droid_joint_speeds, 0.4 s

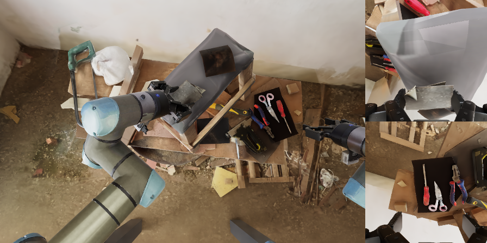R joints 57 -93 125 -145 -66 -41, 545 -458 202, 50 18 -85, -26 96 5, 88. L joints 50 -80 102 -158 -99 7, 593 21 337, 44 -57 -69, 77 64 -4, 70. Camera 337 20 977, 27 1 -96, 1 -100 0

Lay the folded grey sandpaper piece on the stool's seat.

[0.00, 0.00, 0.00, 0.00, 0.00, 0.00, 0.00, 0.00, 0.03, 0.04, -0.07, 0.00, 0.00, 0.65]
